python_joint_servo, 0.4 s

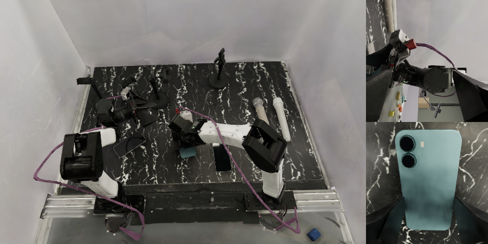R joints 55 110 73 -30 14 40, 251 29 39, 43 17 -89, 24 -97 -7, 71. L joints 3 92 35 55 71 -90, 320 151 214, 38 -93 0, 2 1 100, 90. Camera -176 27 962, 51 1 -86, -2 -100 -2
right.servo_j([0.967, 1.927, 1.282, -0.516, 0.253, 0.703])
right.gripper.move(0.071)
left.servo_j([0.055, 1.607, 0.618, 0.961, 1.234, -1.578])
left.gripper.move(0.090)

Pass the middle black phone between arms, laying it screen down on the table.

right.servo_j([0.975, 1.963, 1.259, -0.525, 0.282, 0.680])
right.gripper.move(0.030)
left.servo_j([0.054, 1.612, 0.618, 0.965, 1.231, -1.577])
left.gripper.move(0.091)
